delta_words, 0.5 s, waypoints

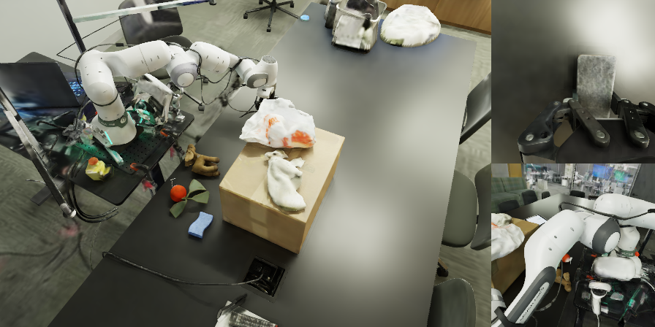R 114 1324 1404, 0 100 0, 91 0 42, 51. Camera 1341, 0 79 62, 100 0 0

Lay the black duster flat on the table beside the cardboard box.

R left 19 up 46 near 23 cw 2 close 40
